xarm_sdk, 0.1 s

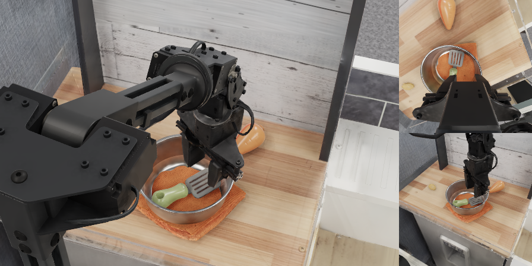R 270 -21 93, 3 5 -100, -49 -87 -6, 29. Camera -170 -163 684, 62 21 -76, 32 -95 0
arm.set_servo_cartesian([270.4, -20.6, 92.9, -176.5, -0.1, -29.6])
arm.set_gripper_position(474)

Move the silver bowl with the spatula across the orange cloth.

arm.set_servo_cartesian([277.1, -13.1, 95.8, -179.0, -0.3, -28.6])
arm.set_gripper_position(490)
